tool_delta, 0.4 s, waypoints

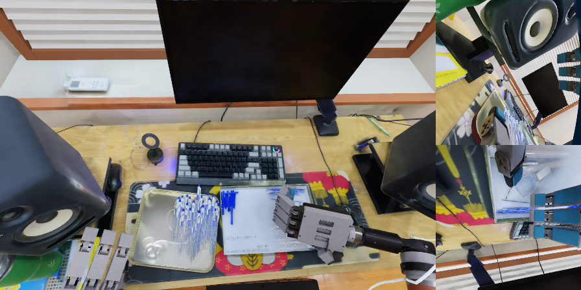R 284 690 146, 20 72 67, 78 30 -55, 33, tips -99 -63 138, -98 -110 135, -72 -125 131, -46 -141 127. L -232 611 11, -5 37 93, -2 -93 37, 144, tips -104 36 147, -157 205 127, -127 222 126, -95 235 127. Camera 722, 4 87 49, 100 -5 0

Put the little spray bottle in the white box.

R500500500500500500509i497495503m497495503r497495503 L500500500500500500501t500500500m500500500
